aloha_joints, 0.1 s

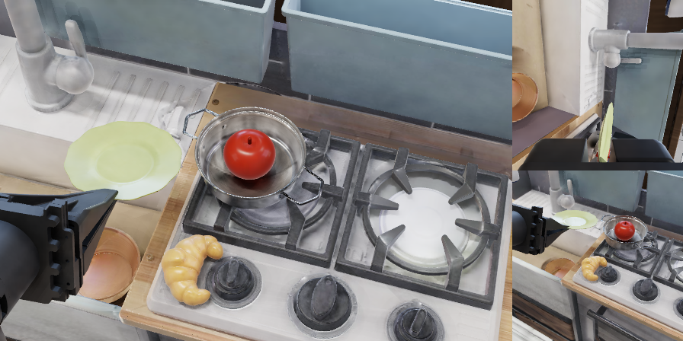R joints 39 57 13 13 30 -73, 275 68 87, 88 8 -46, 46 4 89, 1. Camera 5 -132 595, 54 15 -83, 28 -96 0
[0.685, 1.003, 0.220, 0.220, 0.524, -1.266, 0.01]

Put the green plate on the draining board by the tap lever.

[0.866, 1.249, 0.274, 0.363, 0.762, -1.134, 0.00]
